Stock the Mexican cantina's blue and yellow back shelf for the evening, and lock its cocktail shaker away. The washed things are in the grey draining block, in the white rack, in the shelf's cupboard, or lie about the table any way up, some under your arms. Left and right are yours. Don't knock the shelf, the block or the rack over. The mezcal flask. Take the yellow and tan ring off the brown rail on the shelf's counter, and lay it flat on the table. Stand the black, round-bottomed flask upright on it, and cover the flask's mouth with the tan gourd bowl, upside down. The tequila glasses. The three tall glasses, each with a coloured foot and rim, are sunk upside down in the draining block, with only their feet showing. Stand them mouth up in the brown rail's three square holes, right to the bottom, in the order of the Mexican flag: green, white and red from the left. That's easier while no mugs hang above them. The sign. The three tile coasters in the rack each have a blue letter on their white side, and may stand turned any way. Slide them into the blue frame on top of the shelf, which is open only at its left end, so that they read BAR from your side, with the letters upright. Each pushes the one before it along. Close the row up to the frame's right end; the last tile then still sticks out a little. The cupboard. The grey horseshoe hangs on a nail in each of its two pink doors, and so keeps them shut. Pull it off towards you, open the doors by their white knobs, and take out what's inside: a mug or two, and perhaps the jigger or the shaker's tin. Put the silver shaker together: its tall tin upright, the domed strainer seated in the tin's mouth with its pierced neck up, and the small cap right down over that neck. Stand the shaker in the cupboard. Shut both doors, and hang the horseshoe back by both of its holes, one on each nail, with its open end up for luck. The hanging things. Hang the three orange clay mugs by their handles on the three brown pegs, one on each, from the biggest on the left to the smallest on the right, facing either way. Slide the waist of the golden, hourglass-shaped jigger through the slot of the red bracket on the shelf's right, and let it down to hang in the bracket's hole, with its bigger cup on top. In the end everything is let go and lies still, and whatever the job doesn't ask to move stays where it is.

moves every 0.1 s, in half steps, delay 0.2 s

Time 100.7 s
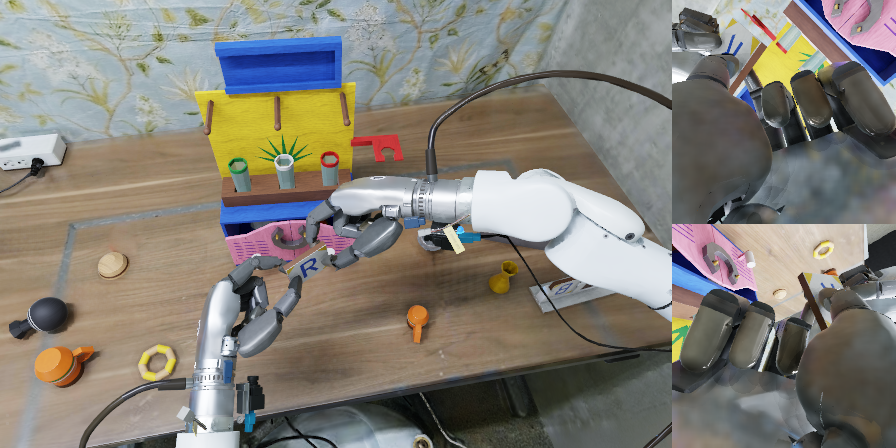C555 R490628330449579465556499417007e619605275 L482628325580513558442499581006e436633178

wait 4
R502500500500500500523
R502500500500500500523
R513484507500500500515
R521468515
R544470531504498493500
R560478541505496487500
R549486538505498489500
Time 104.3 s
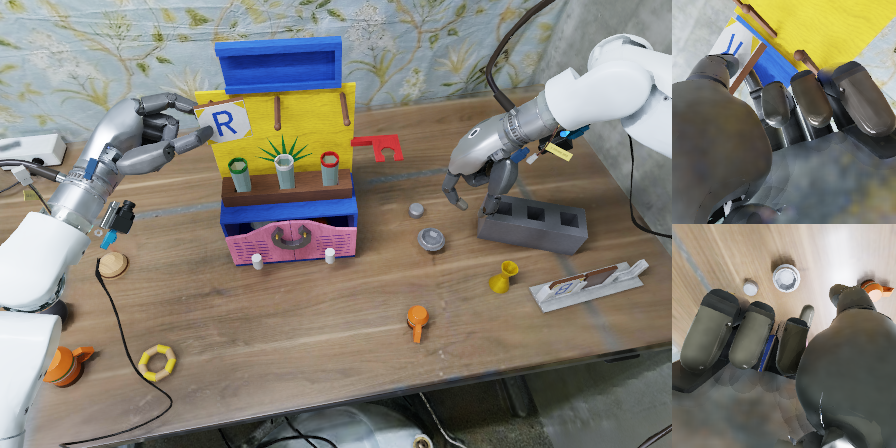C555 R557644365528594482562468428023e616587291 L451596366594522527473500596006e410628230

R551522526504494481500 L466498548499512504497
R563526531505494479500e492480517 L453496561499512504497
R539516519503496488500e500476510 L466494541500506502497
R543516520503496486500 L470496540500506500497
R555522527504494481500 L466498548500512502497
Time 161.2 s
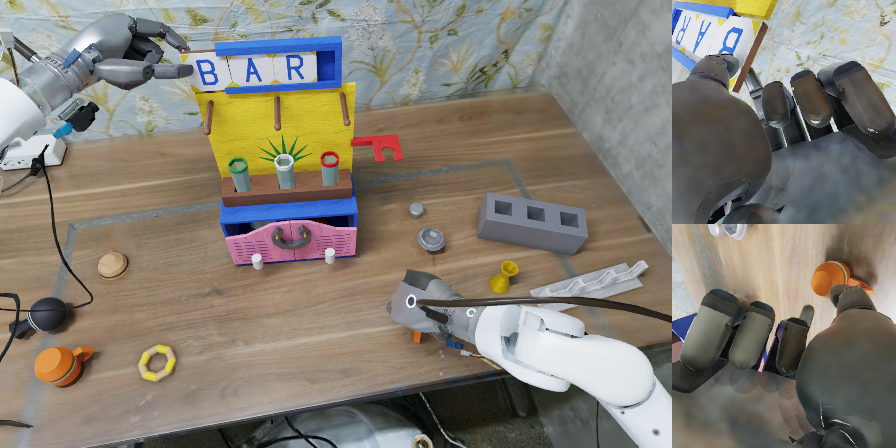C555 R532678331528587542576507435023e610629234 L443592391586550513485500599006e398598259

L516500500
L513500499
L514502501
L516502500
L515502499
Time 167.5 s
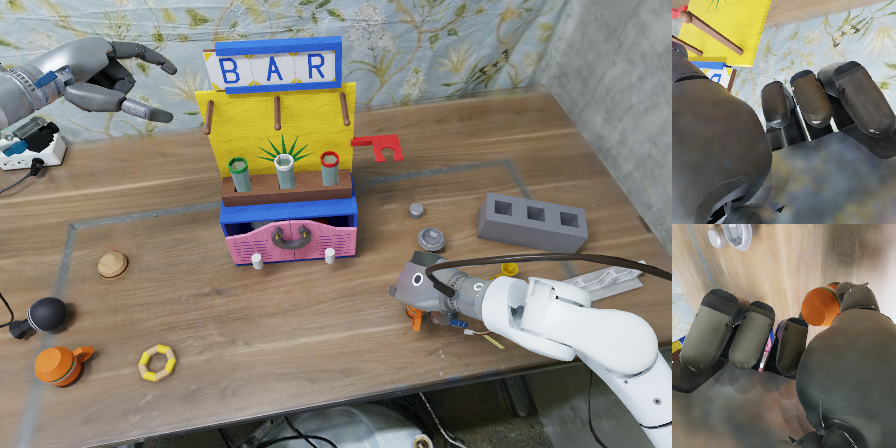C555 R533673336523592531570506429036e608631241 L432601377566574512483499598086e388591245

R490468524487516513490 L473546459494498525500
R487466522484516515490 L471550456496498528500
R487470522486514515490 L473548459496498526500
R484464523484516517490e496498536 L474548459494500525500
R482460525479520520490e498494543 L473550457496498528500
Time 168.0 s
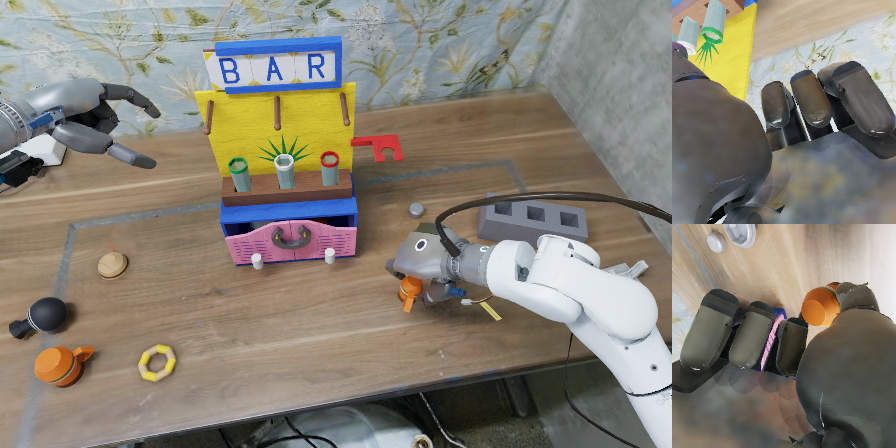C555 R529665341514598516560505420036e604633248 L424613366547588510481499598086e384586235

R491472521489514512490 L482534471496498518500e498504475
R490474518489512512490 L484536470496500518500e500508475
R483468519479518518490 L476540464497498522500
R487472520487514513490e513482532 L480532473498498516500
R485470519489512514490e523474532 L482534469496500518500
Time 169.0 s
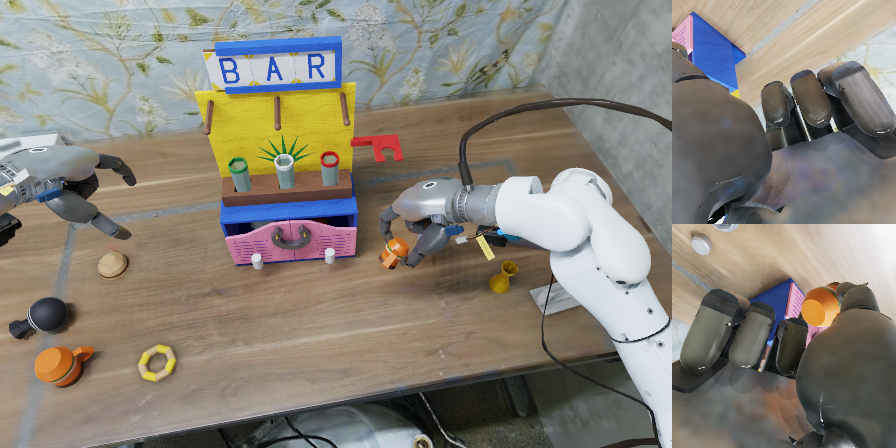C555 R521650348485598487537493407036e602630263 L412630351513599505479497598086e382581220

R490472518487512511490 L484536470496500516500e503498480
R484466517481518518490e504484528 L474544461497498524500e504508472
R486472515489514514490e517476522 L482536469496498516500
R492474519487512511490 L487534468496500516500
R482466516481516518490 L474540463497498524500
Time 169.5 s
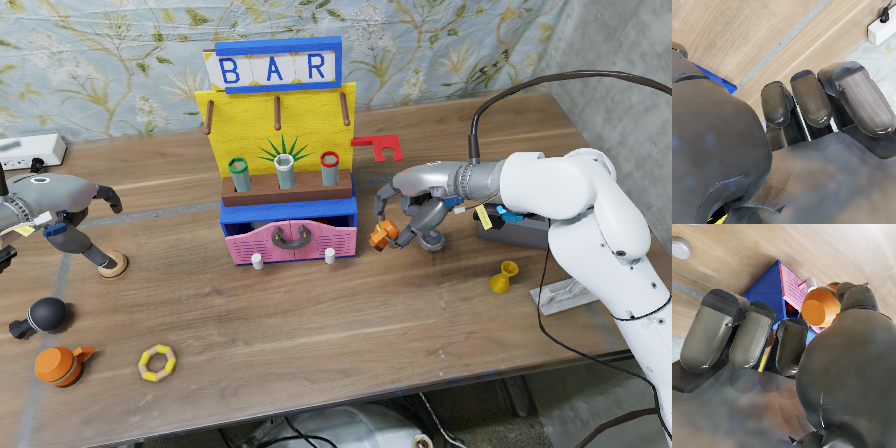C555 R518643353470593477525485404036e603627269 L406640342495600502478497597086e382579214

R488472516487514513490e505484522 L484534470496498518500e504524481
R485470513487512513490e513476524 L487536468494500515500e505530479
R485466519482516516490 L477540464497498522500
R488474516487512511490 L484534470496498516500
R488472516487514513490 L487538466496500516500e507532477
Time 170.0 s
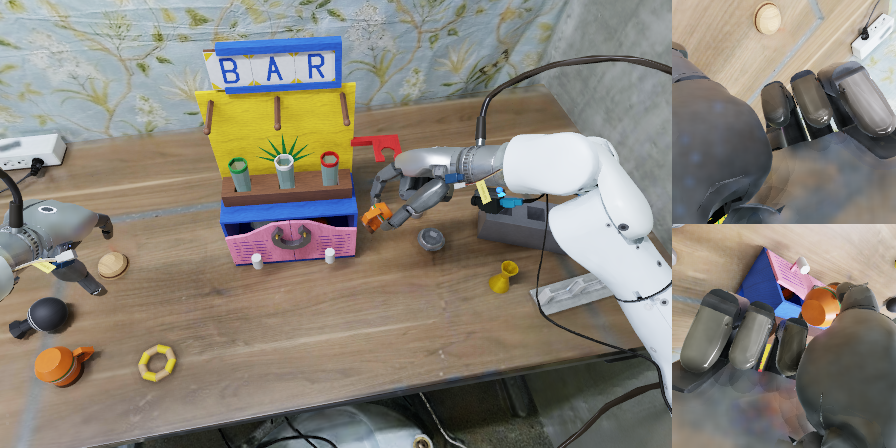C555 R514635356454583468516473405036e604623274 L399647335476597500477495597086e384583210

R481464518481518520490e497488522 L474540463497498524500e511544472
R485472513486512515490e508480518 L489538467495498513500
R494474519488514509490 L489536469497500514500
R483466519482516516490 L474540463497498524500e512532476
R484472515487512513490 L485538468494498515500e514544476
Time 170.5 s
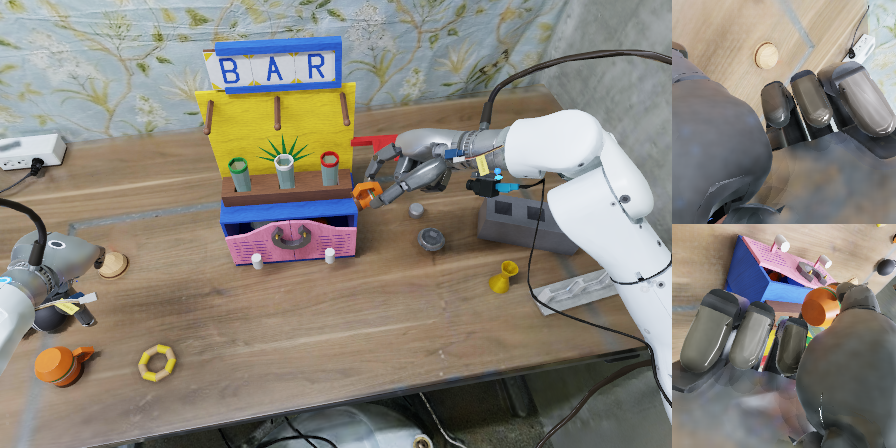C555 R511629360440572465508462408036e602622279 L394655328461592497477493597086e385588205

R486470515486512515490 L491542467495498513500
R481464518481518520490e485496519 L476540464497498522500
R487472513487512513490e494492515 L487538468496498516500e516534477
R492474517490512510490 L489540467495500513500e520546474
R488472516487512513490 L484534472496500516500
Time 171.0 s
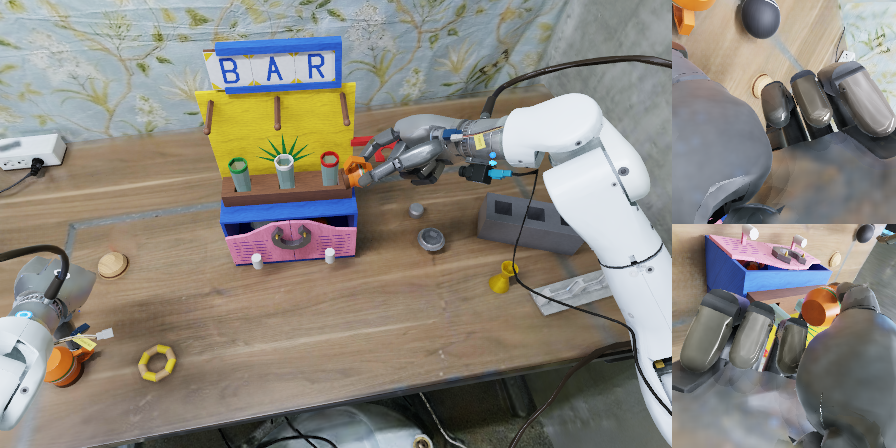C555 R506621364426557464504450413036e597623283 L388664319445583493477493597086e387594201

R486470515486512515490 L481538467496498516500
R493480511492508508490 L493528478496498507500e514526485
R496488516497504505490 L494524480497498505500e516530483
R497494520 L491516486498498508500
R497496520500502502490 L489518485498498508500
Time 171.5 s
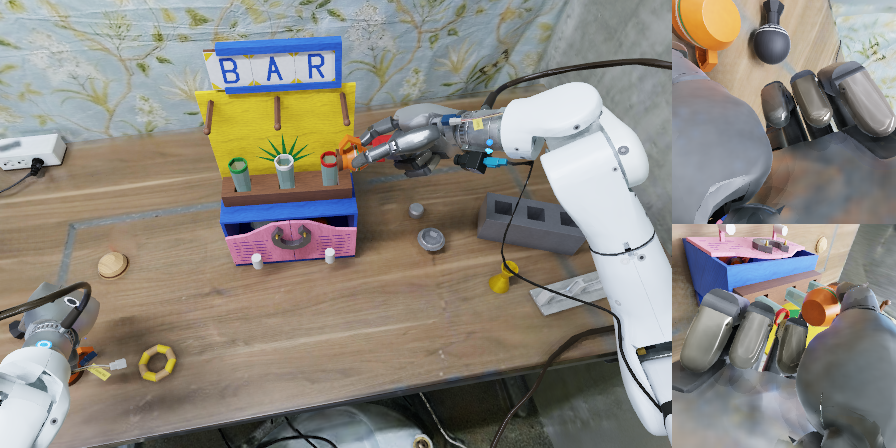C555 R504616367419547466502443418036e593622286 L385670314437577491477492597086e391600197

R496496516 L493518486499500506500
R497496514498502502490 L494516488499500506500
R497496512 L494514488499500506500e511518488
R497496512 L494514488499500506500e513520489
R497498512 L494514488499498504500
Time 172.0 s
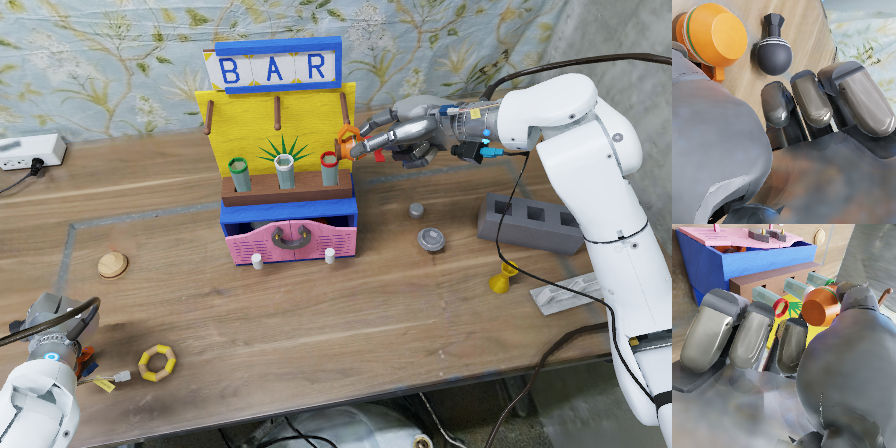C555 R503616371418546466501442419036e591622288 L383673312432572490477491597086e392603195

R498498510500502502490 L496510491
R499498504 L499506494
hold
hold
hold
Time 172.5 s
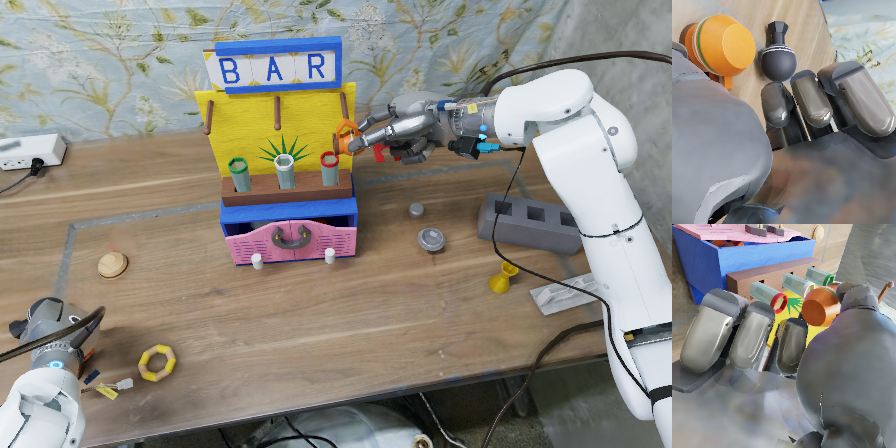C555 R503615373417545467501442419036e590621290 L382675310431571489477492597086e394605194

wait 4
R500500500499502496490
R500500500497504493490
R497498503
R496500509
R499502514
R500502516
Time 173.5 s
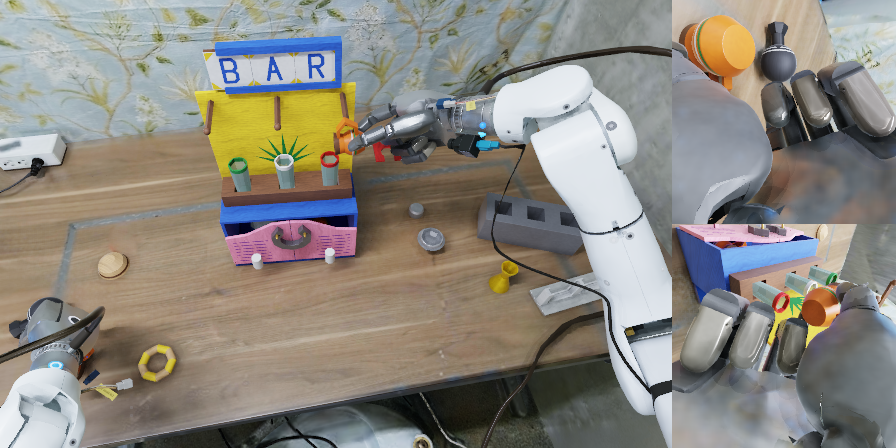C555 R503615374418547468498441419036e590620291 L382675310430571489477492597086e394605193

R498500516
R497502514
R497502514
R496502516
R497500514
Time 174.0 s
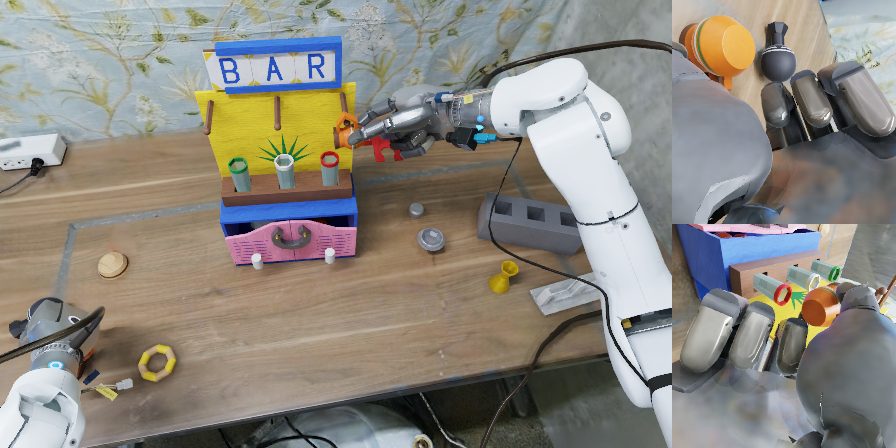C555 R503615377418547468498441419036e589619293 L382675310430571489477492597086e394605193

R497500514
R498502516
R499502514
R498508510
R497512505
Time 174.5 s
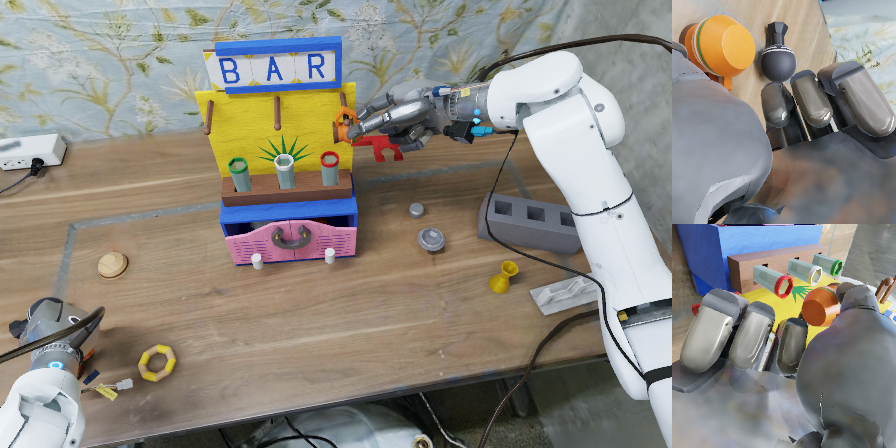C555 R503615380418547468498441419036e588618294 L382675310430571489477492597086e394605193

R497512503
R500514502
R500516500
R500516500
R500510500
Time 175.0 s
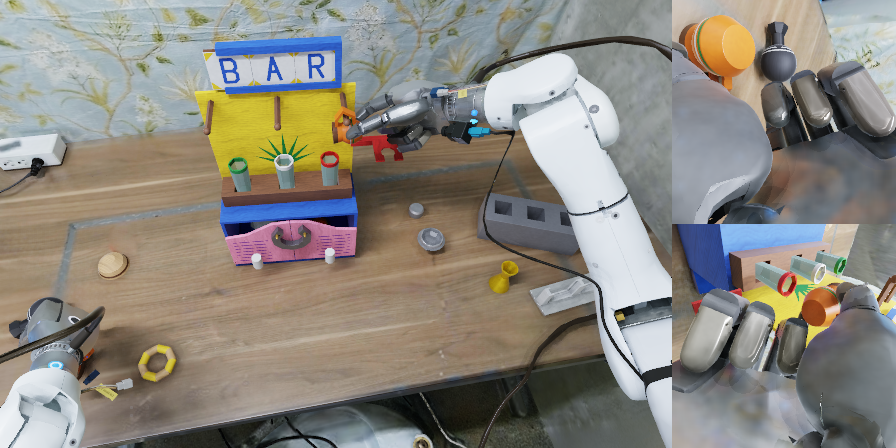C555 R502617381418547468498441419036e588618294 L382675310430571489477492597086e394605193

R500500500
R500500500500500500490
hold
hold
hold
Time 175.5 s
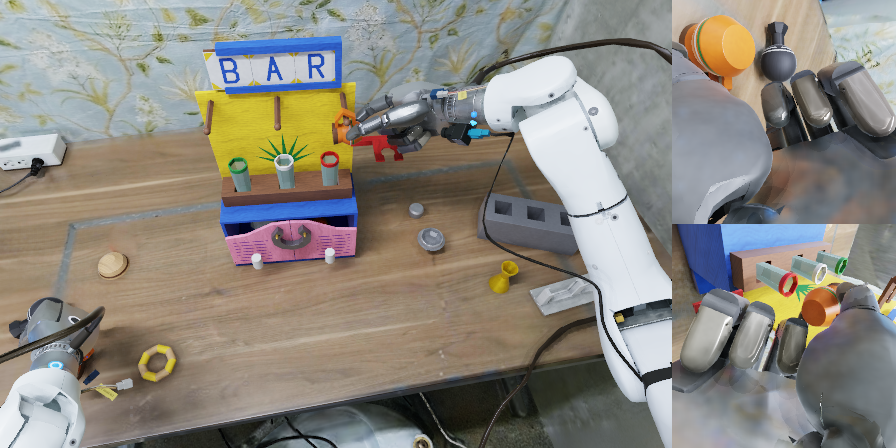C555 R502617381417547468498441419036e588618294 L382675310430571489477492597086e394605193

hold
R500500500500500500521 L488514499500498502500
R500500500500500500521 L474530496500494502500
R500500500500500500518 L469536493498492500500
L471532493
R513492505 L476524497
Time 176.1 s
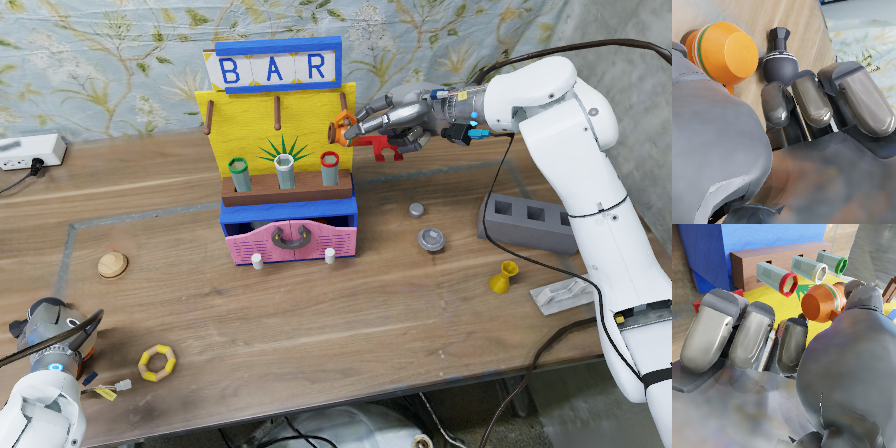C555 R502617381417547468498441419051e588618294 L378679309430571487474492596086e394606194

R522486509 L483520494
R522488511 L491512496
R521490509 L497506497
R519492506 L498504498
R519490508
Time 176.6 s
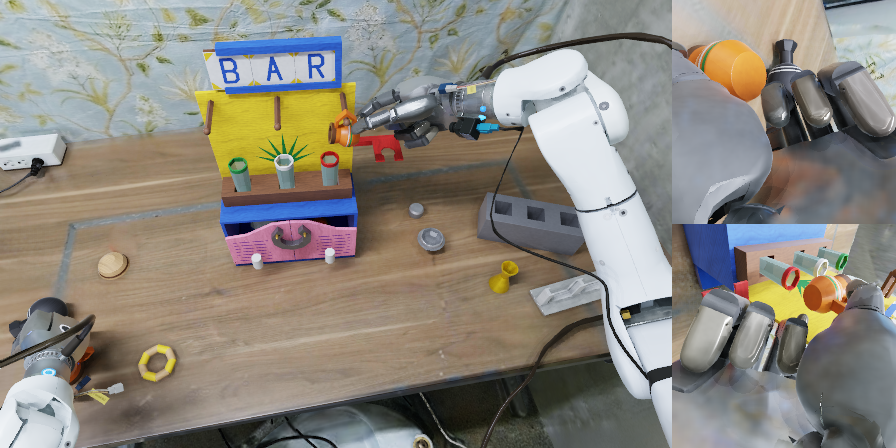C555 R506615382418547468498442419052e590617294 L375683309430571487473491596086e395608194

R517490508
R515490506
R515492507
R515492507
R511494505e516486502
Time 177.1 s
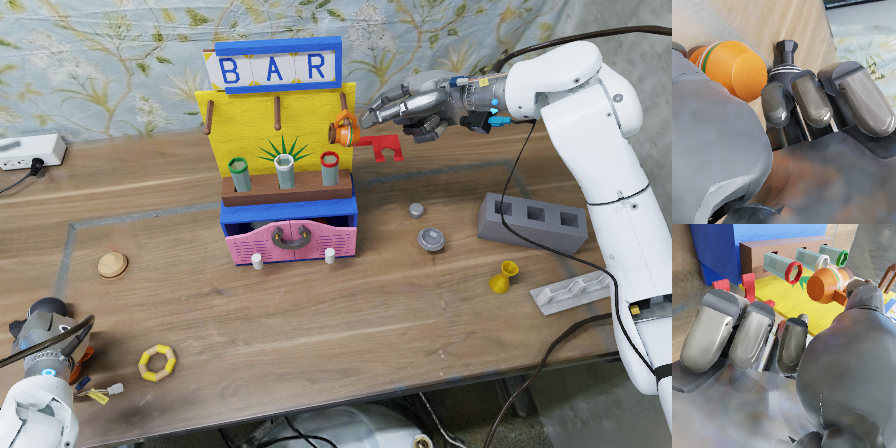C555 R509614384418547468498442419052e591615295 L375683309431571487473492596086e395608194

R507496504e514488501
R505500503
hold
hold
L502500500500500500460
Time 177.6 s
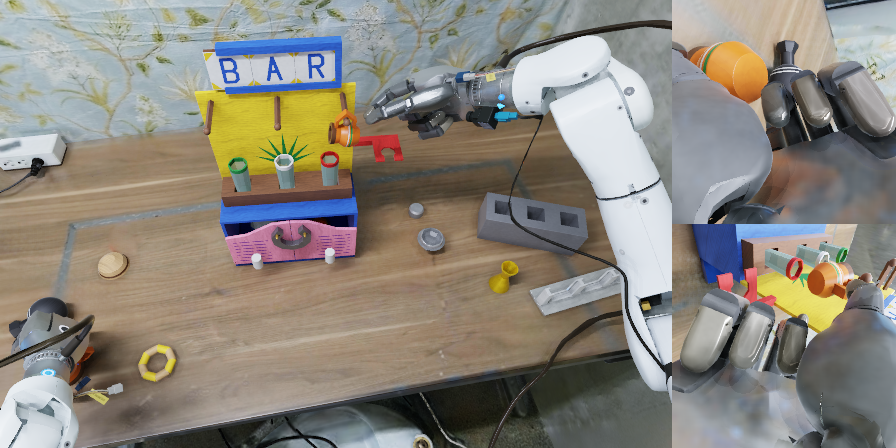C555 R510613384417547468498442419052e593614295 L374683309431571487473492596086e395608194

L500500500500500500460
L500500500500500500460
L500498500500500500460
L500498500500500500460
L500498500500500500460
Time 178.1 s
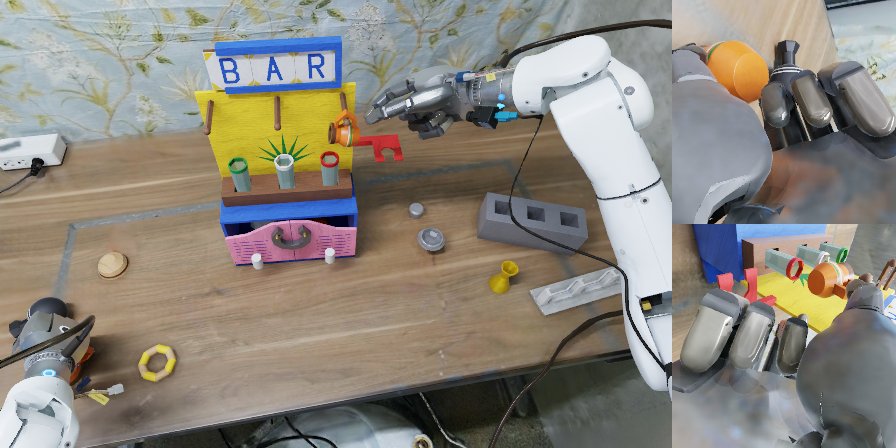C555 R510613384417547468498442419052e594614294 L375683308431571486473492596058e395607193

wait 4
R512510492512494491500 L500472502
R524520485523488481500 L500446502
R529526480526486477500 L511428515505502495490
R528526478526486477500 L522430521509504486490
R518518484518490486500 L517452516509504490490
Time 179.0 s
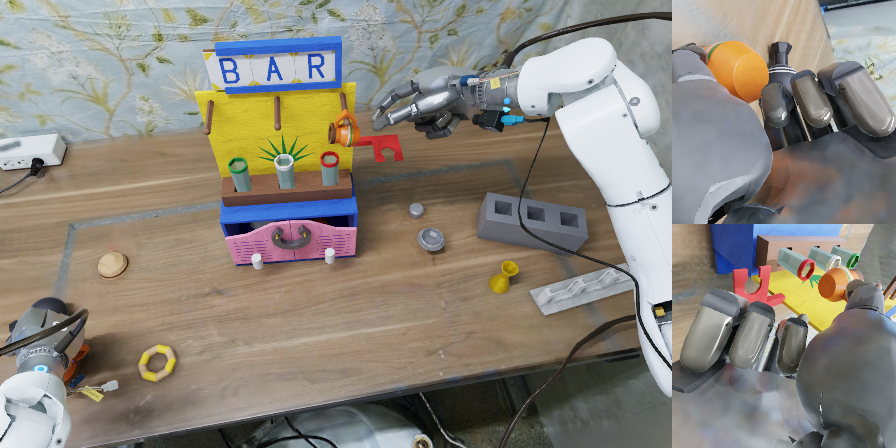C555 R515615383425559470498452412052e598613292 L376676309432572487473492596058e393604193

R520516486518490486500 L523460526510504484490
R526520485525488479500 L542466532513506472490
R519514488518492486500 L527468527512506482490
R518516484518490486500 L523468526512506482490
R524518483525486481500 L540470532513506472490
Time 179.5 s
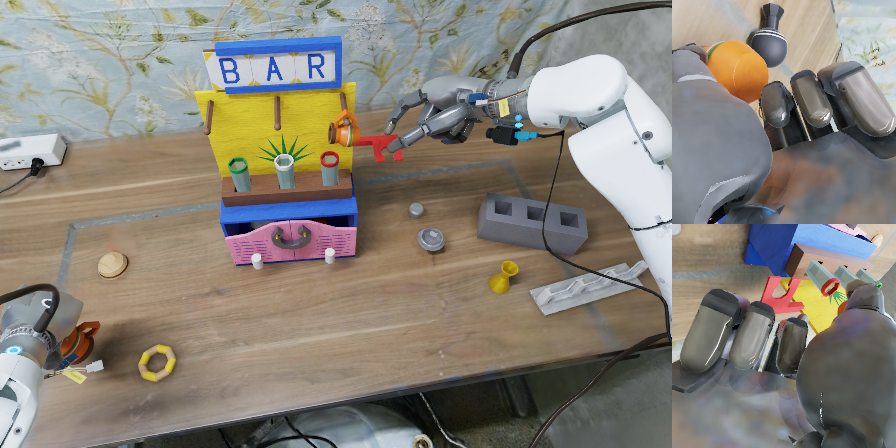C555 R520620379437574475500468405052e605613286 L383666315445583496476488596058e393601191

R517512488517490488500 L523472526510504482490
R518516486516492485500 L517472524509504486490
R524520483523488481500e536486467 L525476524508504481490
R530522478528484478500 L528470529511504478490
R532526479528486476500 L528468529513504478490
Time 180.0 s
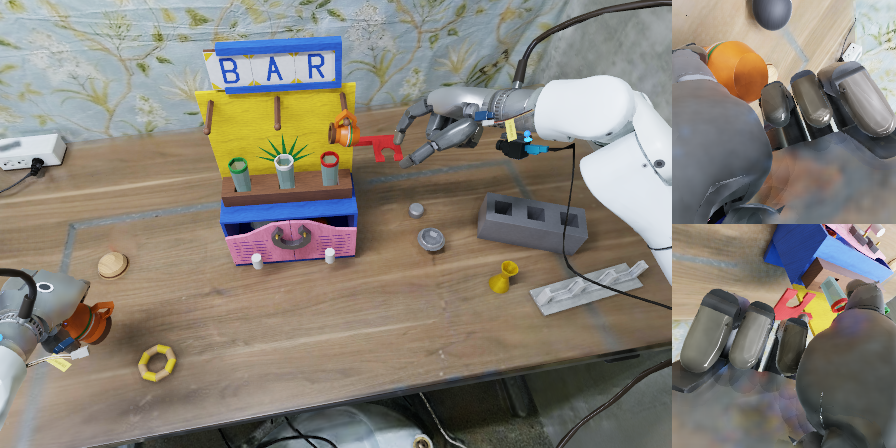C555 R525624376450585484506485401052e611612279 L392661320462593505478486597058e394603190

R532526477528486476500 L526470529511504478490
R529526474528484476500 L528470529511506478490
R530528476528484476500 L526468531513506478490
R530528476528484478500 L526470529511504478490
R531528474526484477500 L526472529511504478490
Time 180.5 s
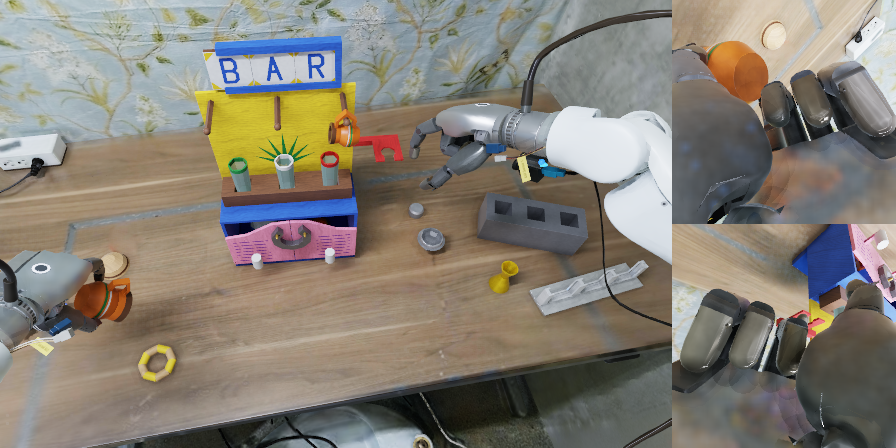C555 R533630372471596503518509402052e620608269 L401654327483597515480481596058e395605191

R531530474526486477500 L530472529511506478490
R530528476526486477500 L531474528511506478490
R529530474526484477500 L531474528511504478490
R529532474528484476500 L531474528511504478490
R529534472526484477500 L533476528509506478490
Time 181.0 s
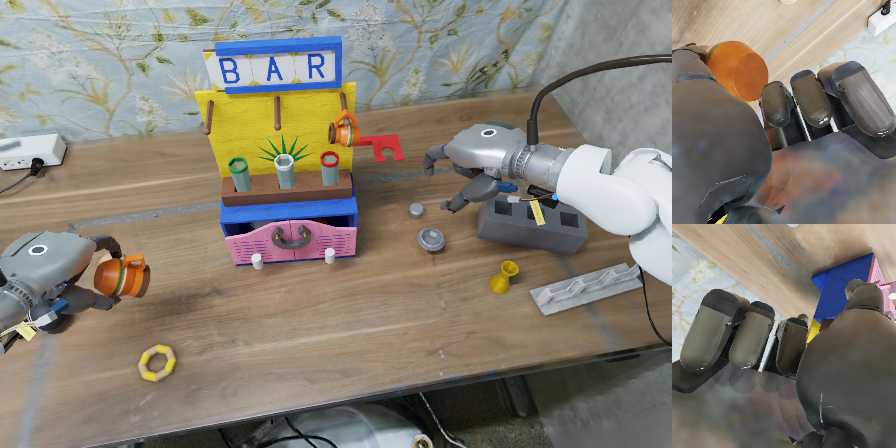C555 R542637368491596528535529411052e626605256 L410647334505597525480476595058e396609194

R527534471523486479500 L532474530509506478490
R531534474526486477500 L530474529511504478490
R529536474526484477500 L532474530511504478490
R529538472525484479500 L533476528512506476490
R529538472525486479500 L533474528512506476490
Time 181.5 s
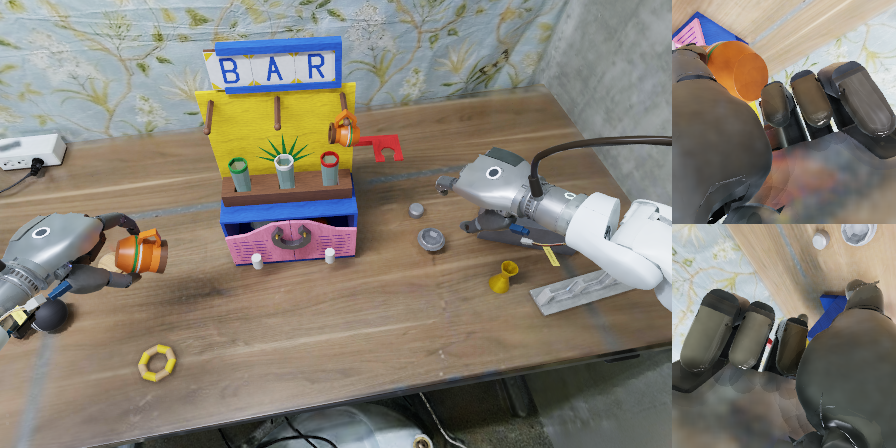C555 R550645363505586551554540426052e628605244 L418641340526591533479472594058e397613199

R529540472523486479500 L533476528509506478490
R527540471523486479500 L535476528509506478490
R529542474526486477500 L534474530512506476490
R529542474525486479500 L534476530512506476490
R529544474523488479500 L535476528509504478490
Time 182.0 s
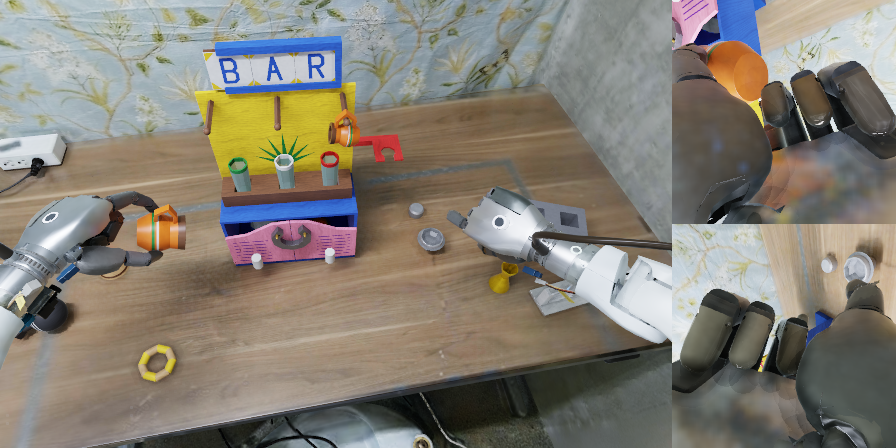C555 R557653359514568572571544445052e629605232 L427634347545580539478468592058e400619205

R533548473523488479500 L535474528509504478490
R531548472523486479500 L535472528512506476490
R533550473523488479500 L535474528512506476490
R534550475523488479500 L535476528509506478490
R532550475523488481500 L536476529509506478490
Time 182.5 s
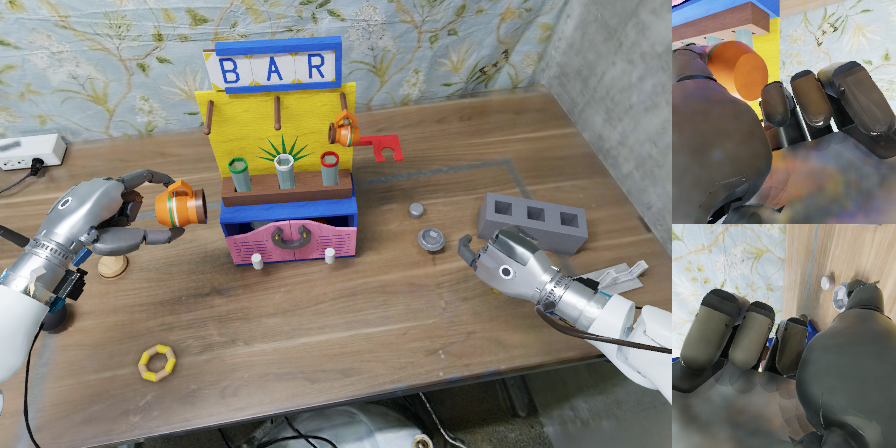C555 R564661354516547587585539464052e628605224 L435629353561567542476465590058e403624212

R534550477523488479500 L535474528512506476490
R534550477523488479500 L536474529512506476490
R536548477525488479500 L536476531510506476490
R533542481523490481500 L528478531508504481490
R528538484518492484500 L518486529505504487490
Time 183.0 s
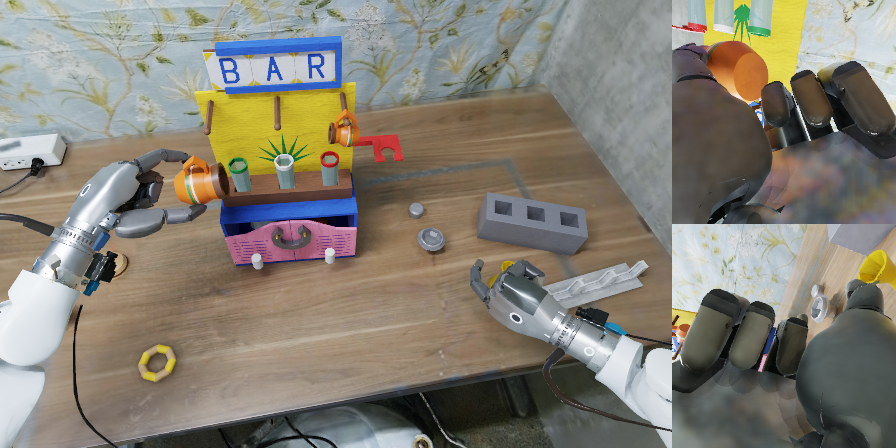C555 R571671349510522597595528484052e625608220 L443623359575550544473462589058e408628220

R523528489515492487500 L513488525504502491490
R515518495510496494500 L507492516
R513514497508498494500 L505496513
R509512496508496492500 L503496515
R510516494508496494500 L503496515502502498490
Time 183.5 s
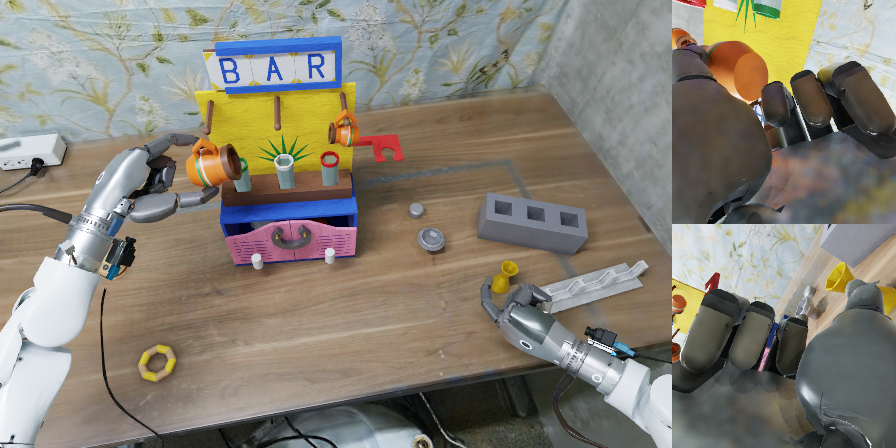C555 R576677347506508599598519492052e622613220 L446621364579543544472462588058e411630227

R510514494508496494500 L503496513
R510514494508496494500 L501498515
R512514494508498494500 L503496513
R509512496505498495500 L502496511500500498490
R505506497 L503498507
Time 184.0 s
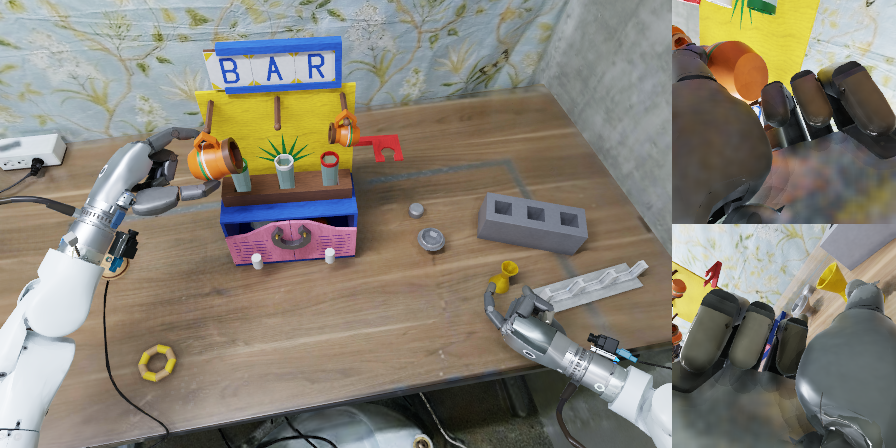C555 R578680345503501600599513497052e621615221 L446620367579542544472461588058e412630230

hold
hold
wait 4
L498500498496500499490
L498500498492500500490
L497502503
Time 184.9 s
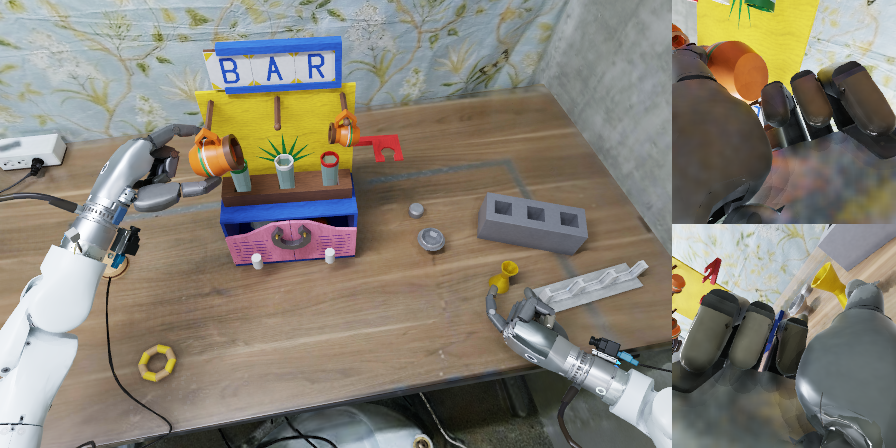C555 R579680345502500600599512498052e620616222 L446620368580542543472462588058e412630232

L495500511
L497500514
L499500514
L499502514
L499502512
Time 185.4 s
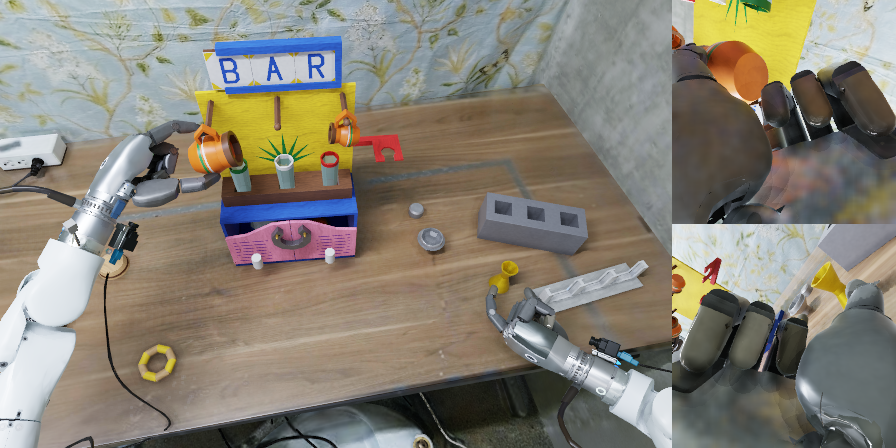C555 R579680345502500600599512498052e620616222 L446620370580543542472464589058e412629233

L499502512
L499502514
L499502514
L499502512
L499502514
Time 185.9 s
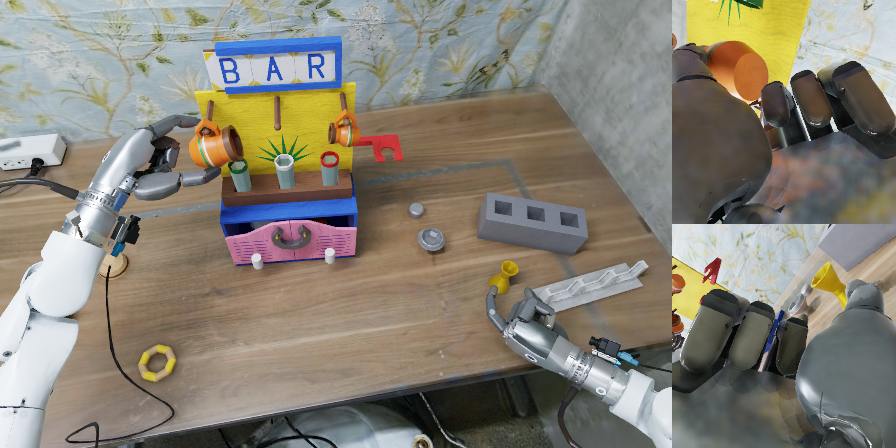C555 R579680345502500600599512498052e620616222 L445620373580543542472464589058e412629236

L499502512
L500508508
L501514506
L499512504
L500510502
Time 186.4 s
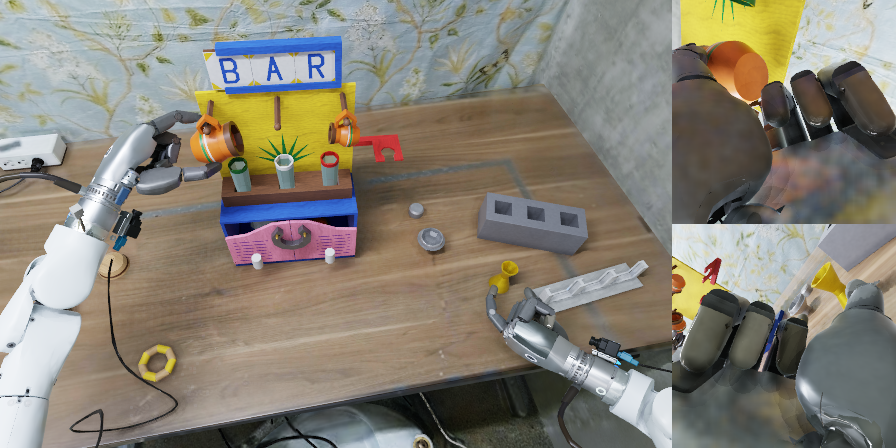C555 R579680345502500600599512498052e620616222 L445621376580543542472464589058e413628239

L500512500
L500512500
L500508502
L500506500
L500506500
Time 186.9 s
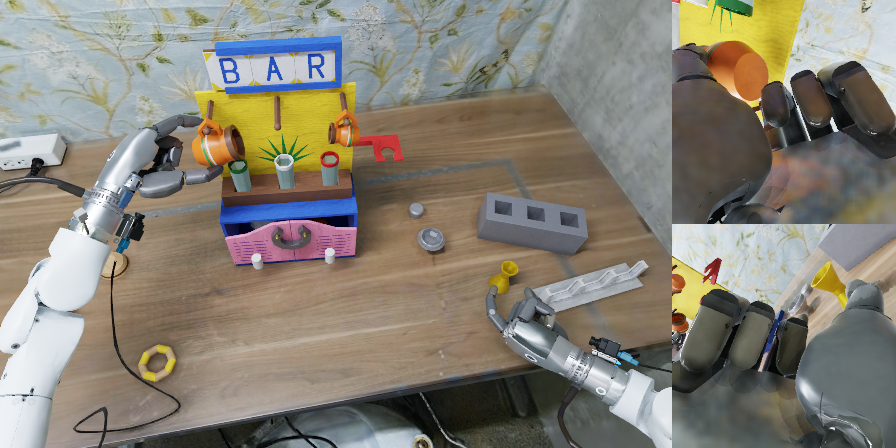C555 R579680345502500600599512498052e620616222 L445622376580543542472464589058e413628240

L500506500
L500506500
L500506500
L500506500
L500506500
L500506500
L500500500
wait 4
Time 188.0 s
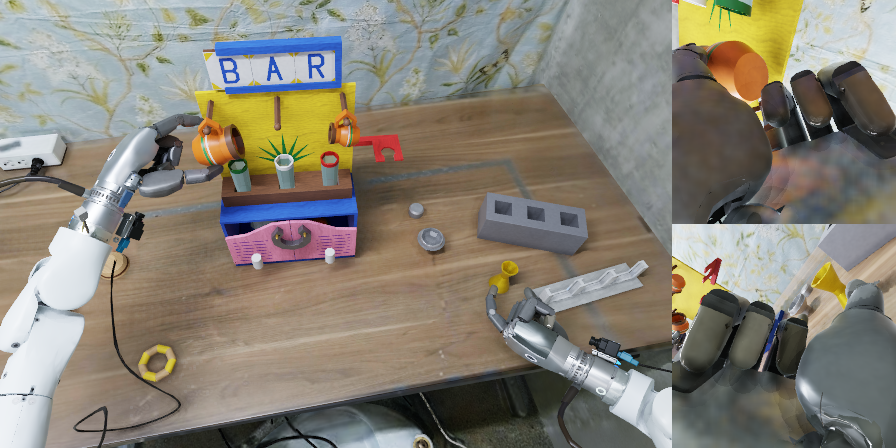C555 R579680345502500600599512498052e620616222 L445622376580543542472464589058e413628240

R499502520 L500500498500500500522
R499502539 L500500498500500500522
R501502548 L500500500500500500518
R500502545 L498496502
R500504535 L485488494
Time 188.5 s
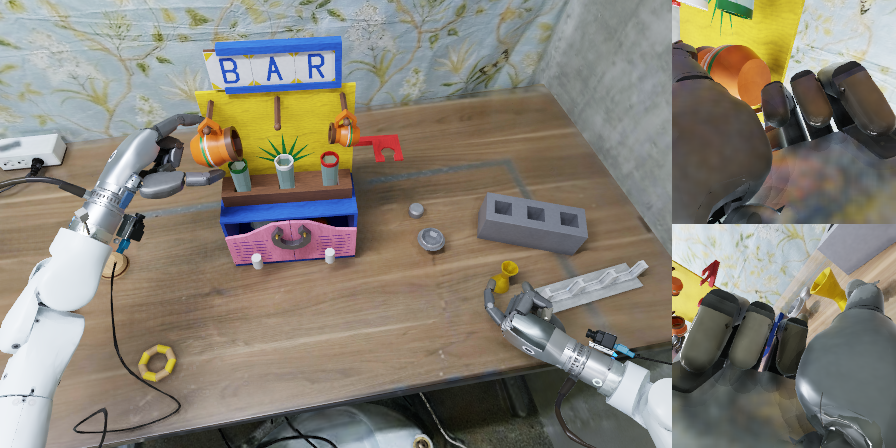C555 R579680350502500600599512498052e620618225 L445623376580544542472465589074e413628239

R502504525 L476484488
R503504515 L478482491
R503504507 L481484492
R502504502 L483484492
R502506500 L481484494
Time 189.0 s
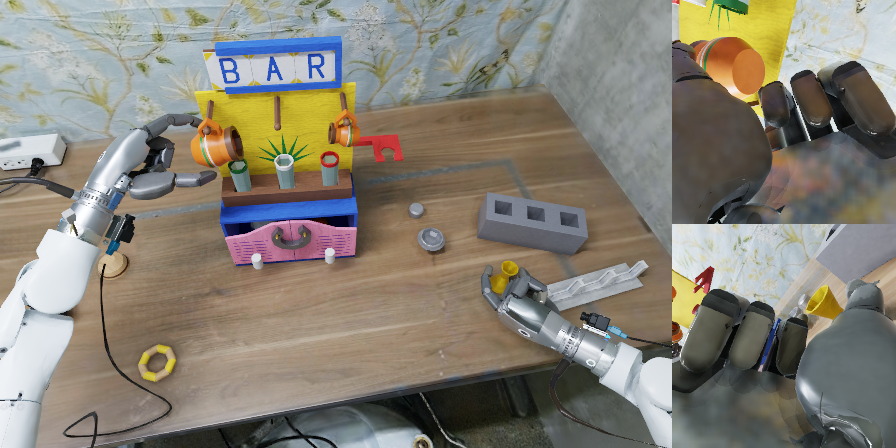C555 R579680356502499600599512498052e619619230 L442621374579544542472465589074e411628238

R502504500 L485486494
L485486493
L485486493
L485486494
L491488496
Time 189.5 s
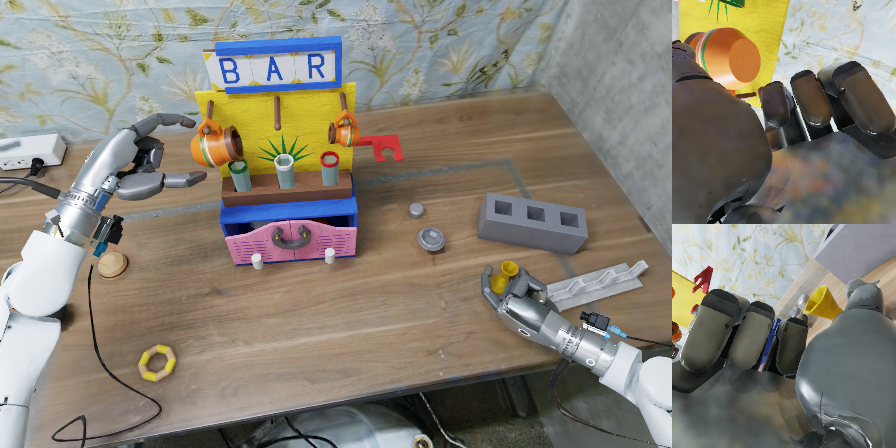C555 R579680356502500600599512498052e619619230 L439620372579544542472465589074e410627236

L494490499
L496492499
L496494501
L496494501
L498492502
L498492502
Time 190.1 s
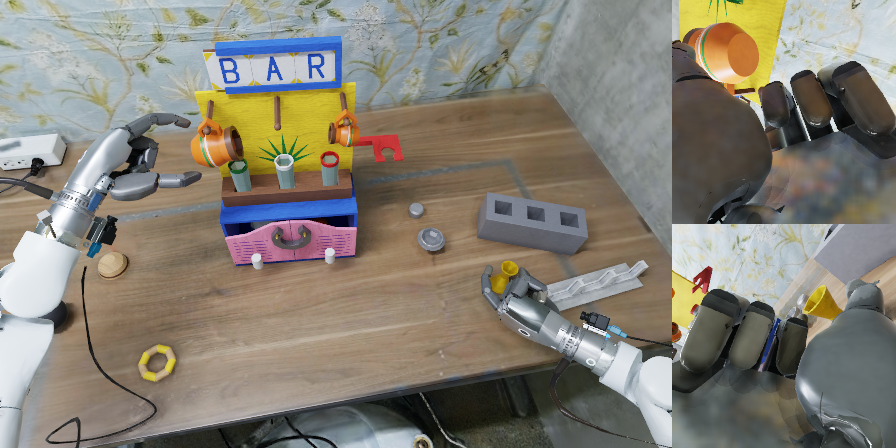C555 R579681356502500600599512498052e619619230 L438619372579544542472465589074e409627236

L498492502
L498492502
L498492502
L498492500
L498492500
L498492500
L498494502
L498496502
L498496502
L498496502
L498496502
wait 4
R500500500500500500460
R500500500500500500460
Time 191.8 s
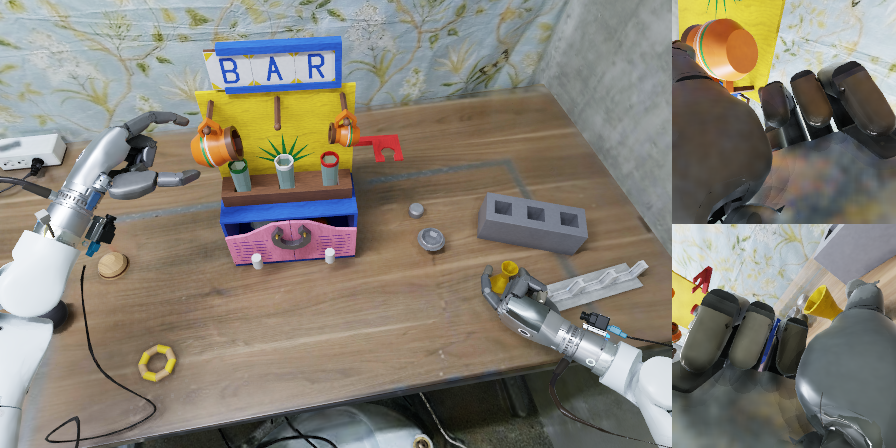C555 R579681356502500600599512498041e619619230 L437618372579544542472465589074e409627236

R500500500500500500471
R500500500500500500479
R500500500500500500479
R500500500500500500479
hold
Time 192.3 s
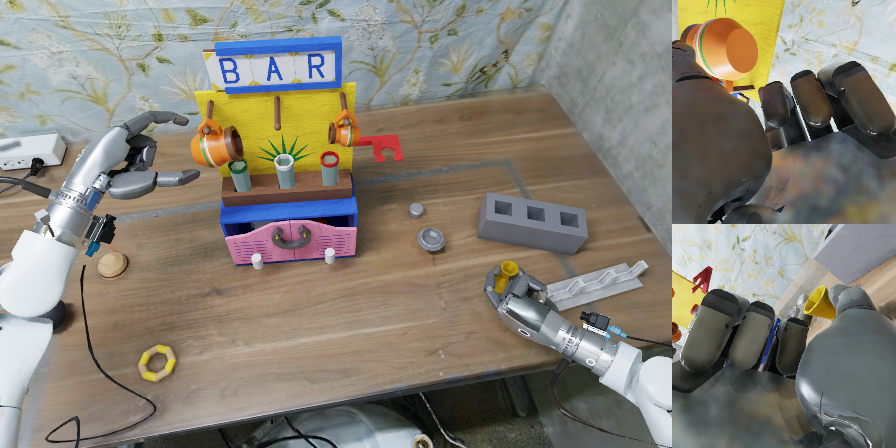C555 R579681356502500600599512498024e620618230 L437618372579543542472464589074e409627234

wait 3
R500480500 L492490473494504488500
R500458500 L481480447488506479500
R500450502 L480488444488504483500
R493454503498500508490 L480488442488506483500
R489458504494500517490 L482484436486508478500
R487462503494498515490 L480488444488504483500
R485474505492498519490 L482488445486506482500
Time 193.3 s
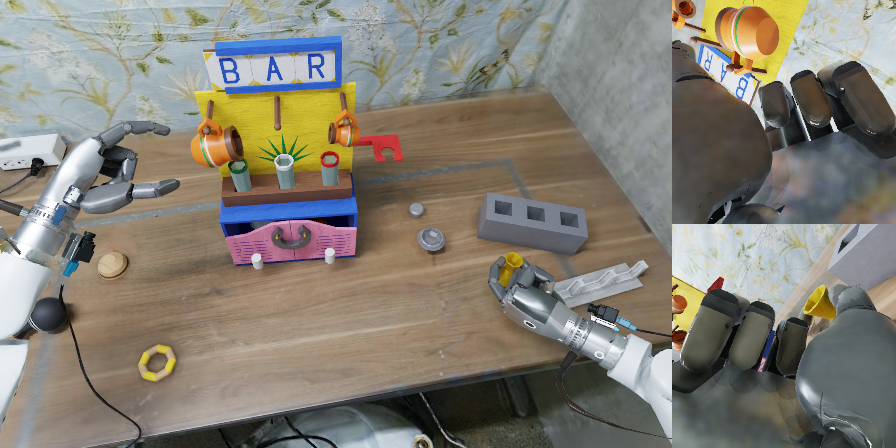C555 R578671356503503600598519497024e623614228 L432612359589530534472479594074e407627225

R480484506488500524490 L480484436485508478500
R480490506491500521490 L482486445488506483500
R478488505491498522490 L482488443488504483500
R478488505490498526490 L482484436485506478500
R480488506491500522490 L482488443486506480500e488480444
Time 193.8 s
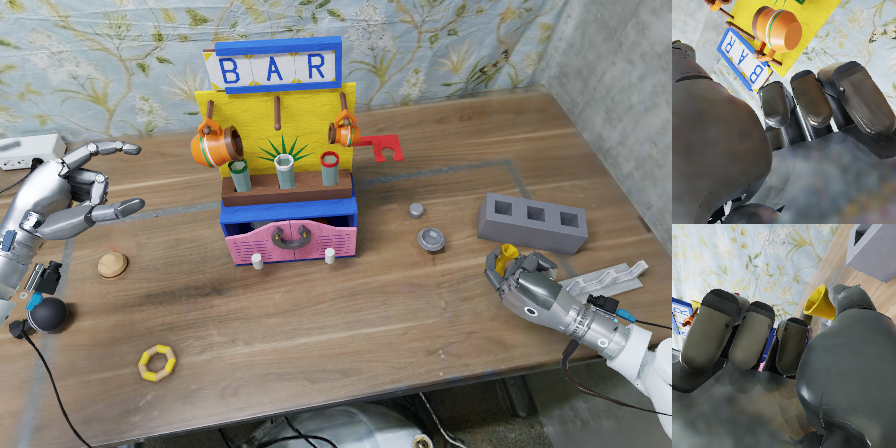C555 R574667357501513599593536494024e624614229 L428607345595517527474494596074e405625212

R478488507490500526490 L490496465492504490500e489482467
R472486508487498532490 L496500481495502497500
R469484509486498536490 L499500485497502497500
R469484509486500536490 L499498485497502497500
R469484509486500536490 L497500485495502497500
